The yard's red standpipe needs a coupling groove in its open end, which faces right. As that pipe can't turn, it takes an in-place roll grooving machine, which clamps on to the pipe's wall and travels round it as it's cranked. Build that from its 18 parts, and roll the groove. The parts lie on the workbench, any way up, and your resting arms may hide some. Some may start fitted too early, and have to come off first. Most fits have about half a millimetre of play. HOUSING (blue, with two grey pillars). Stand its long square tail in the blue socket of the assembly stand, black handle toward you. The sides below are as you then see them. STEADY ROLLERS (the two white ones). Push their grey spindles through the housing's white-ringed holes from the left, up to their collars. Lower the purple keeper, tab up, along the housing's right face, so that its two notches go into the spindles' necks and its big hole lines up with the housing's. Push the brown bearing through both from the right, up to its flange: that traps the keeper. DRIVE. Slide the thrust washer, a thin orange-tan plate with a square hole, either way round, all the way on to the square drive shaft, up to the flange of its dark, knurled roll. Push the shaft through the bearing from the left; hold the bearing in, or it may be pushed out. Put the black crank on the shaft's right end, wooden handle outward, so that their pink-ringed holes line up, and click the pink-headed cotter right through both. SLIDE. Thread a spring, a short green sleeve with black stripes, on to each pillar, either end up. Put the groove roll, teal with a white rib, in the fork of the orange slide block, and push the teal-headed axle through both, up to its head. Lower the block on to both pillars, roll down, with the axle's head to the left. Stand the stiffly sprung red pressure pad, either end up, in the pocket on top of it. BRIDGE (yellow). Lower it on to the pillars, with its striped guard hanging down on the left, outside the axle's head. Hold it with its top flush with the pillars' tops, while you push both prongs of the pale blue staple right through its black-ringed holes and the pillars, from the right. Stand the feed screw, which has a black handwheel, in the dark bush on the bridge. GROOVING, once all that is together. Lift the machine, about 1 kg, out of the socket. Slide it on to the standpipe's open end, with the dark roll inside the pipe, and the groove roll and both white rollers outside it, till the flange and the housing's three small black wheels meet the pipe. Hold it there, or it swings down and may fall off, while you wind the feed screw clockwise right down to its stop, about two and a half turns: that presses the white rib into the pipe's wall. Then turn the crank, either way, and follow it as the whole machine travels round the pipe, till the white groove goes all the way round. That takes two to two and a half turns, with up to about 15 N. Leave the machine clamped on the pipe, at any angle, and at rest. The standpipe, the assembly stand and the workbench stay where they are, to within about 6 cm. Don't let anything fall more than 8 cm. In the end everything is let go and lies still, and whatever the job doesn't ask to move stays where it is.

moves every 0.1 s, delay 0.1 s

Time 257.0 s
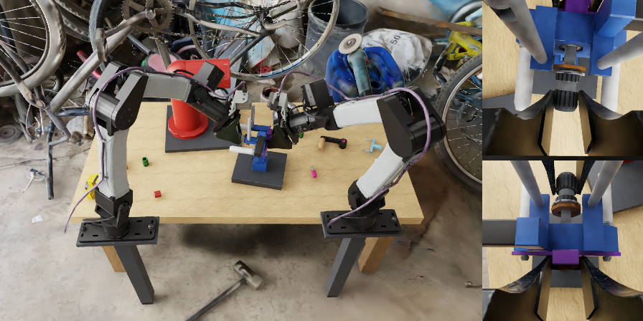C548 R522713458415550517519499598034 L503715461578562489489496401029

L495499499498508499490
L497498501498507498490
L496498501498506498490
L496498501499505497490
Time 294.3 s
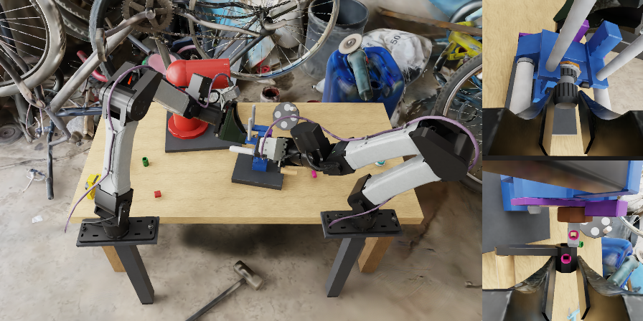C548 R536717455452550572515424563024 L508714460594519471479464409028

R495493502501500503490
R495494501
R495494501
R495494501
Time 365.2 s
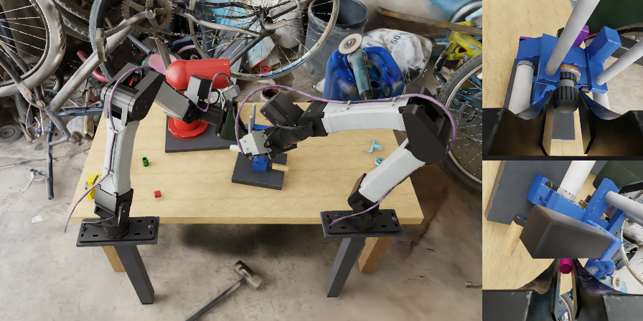C548 R527709452464580547466441574012 L509713460595516473482460410028

R508512498493501493490 L501501497
R504508502493498497490 L501501497
R500503505494496502490 L501501497
R501500506499497505490 L501501497
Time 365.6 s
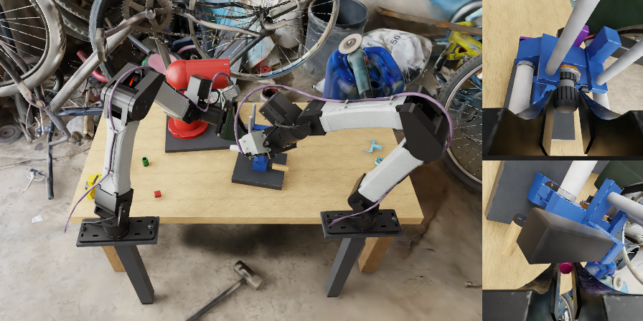C548 R527710452464582545465444575012 L509713460595516473482460410028

R503498506505499507490 L501501497
R507501503508501503490 L501502497
R511504500509504498490 L501501497
R510506498505504492490 L501501497
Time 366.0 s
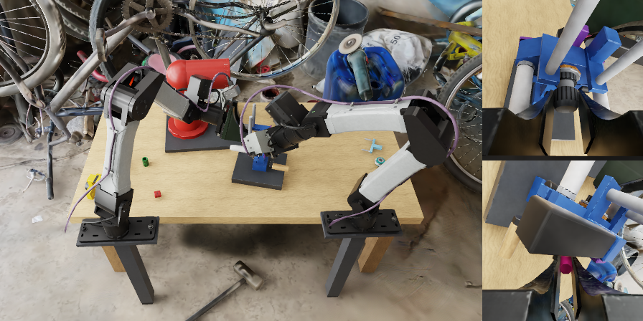C548 R528710452460579547467440573012 L509713460595516473481460410028

R510507497502505487490 L501501497
R508505499498504492490 L501501497
R507503501496503497490 L501502497
R507503501496502499490 L501502497
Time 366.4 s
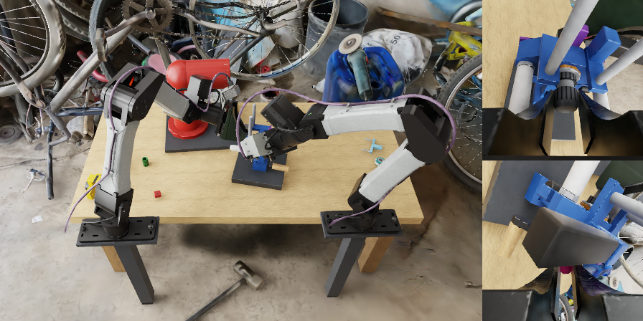C548 R527711452463580548465440572012 L509713460595516473481461410028

R506502500496502499490 L501501497
R506502500497502498490 L501501497
R506502500498502498490 L501501497
R506502500498502498490 L501501497
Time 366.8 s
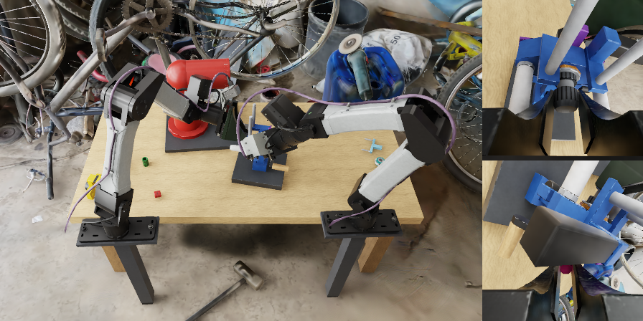C548 R527711453463580548465441572012 L509713460595516473481461410028

R506502500498502498490 L501502497
R506502499498502498490 L501501497
R506503499498501498490 L501501497
R506503499 L501501497
R505502499 L501502497
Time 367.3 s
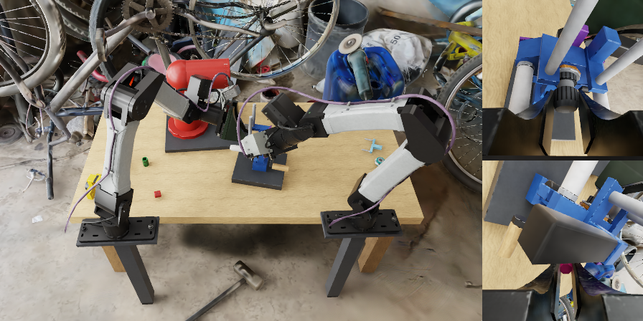C548 R528711453463580546465441573012 L509713460595516473481461410028

R504502499 L501501497
R504502499 L501502497
R504502500 L501502497
R504502500 L501501497
R504502499 L501501497
R504502499 L501502497
R504502500 L501502497
R504502500 L501501497
R504502500 L501501497
R504502499 L501501497
R502502501500500499490 L501501497
R501503502500499500490 L501502497
R502505504 L501502497
R503508506 L501501497
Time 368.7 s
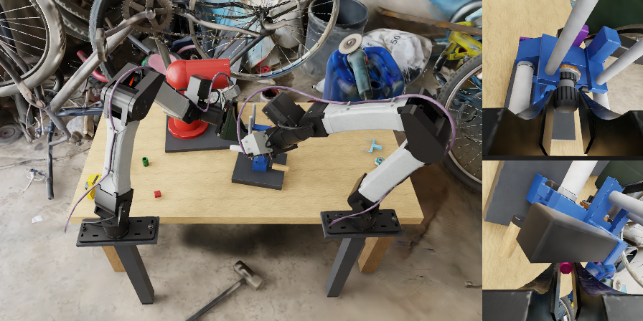C548 R528711453462581546466442574012 L509713460595516473481461410028

R504507507 L501502497
R505507509502500499490 L501501497
R507508505504502497490 L501501497
R509510503505504494490 L501502497
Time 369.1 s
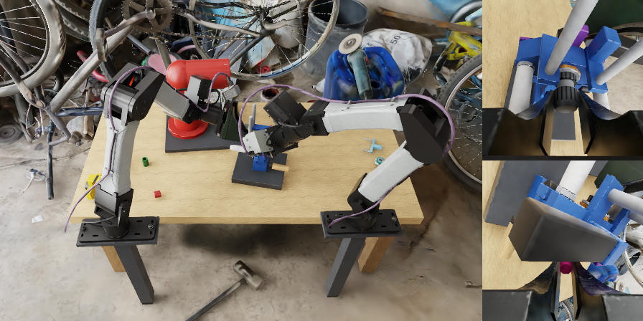C548 R528711453461581544466443575012 L509713460595516473481461410028

R508511500500502493490 L501502497
R506512498495500493490 L501501497
R502508502495497497490 L501501497
R497504506497495503490 L501501497
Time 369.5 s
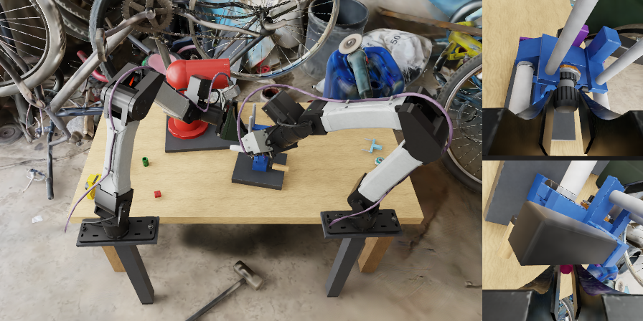C548 R528711453463583543465445576012 L509713460595516473481461410028

R499502508503495506490 L501501497
R500501510508497507490 L501501497
R506505507511500502490 L501502497
R510509505512503497490 L501501497
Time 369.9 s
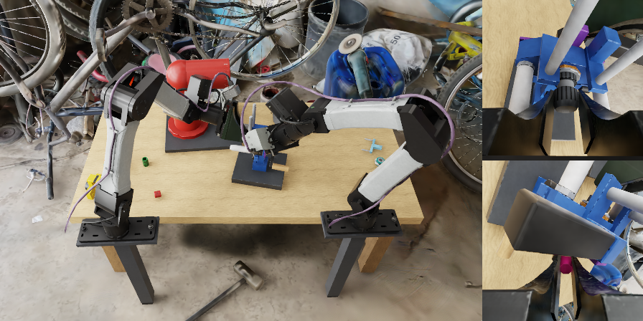C548 R528711453458580542468444576012 L509713460595516473481460410028

R509510503508503491490 L501501497
R508512501505502488490 L501502497
R506509503502501492490 L501502497
R505507505499501497490 L501502497
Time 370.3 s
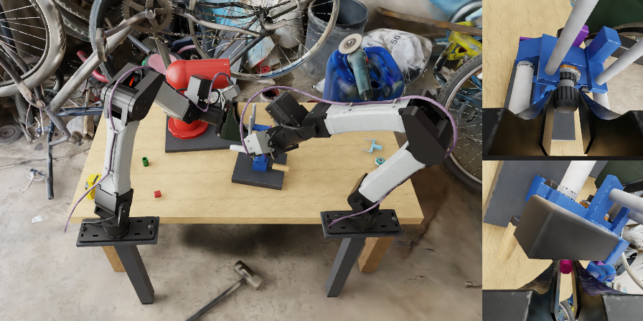C548 R528711453461580545465442573012 L509713461595516473481460410028

R505507504 L501501497
R505507504 L501501497
R505507504 L501501497
R505507504 L501502497
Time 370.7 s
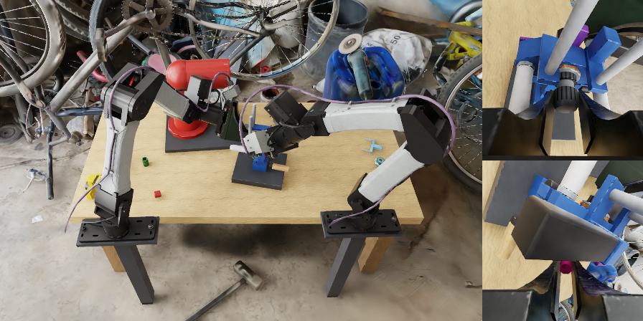C548 R528711453460581544466443574012 L509713461595516473481460410028

R505507504 L501502497
R505508504 L501502497
R505508504 L501501497
R505507504 L501502497
R505507504 L501501497
R504507504 L501502497
R505508504 L501502497
R505507504 L501502497
R505507504 L501502497
R505509505503501496490 L501502497
R506510505504502495490 L501501497
R505511505501502495490 L501502497
R504513504498501495490 L501502497
R502511507498500498490 L501501497
R500508510499499502490 L501501497
R502509510502499502490 L501502497
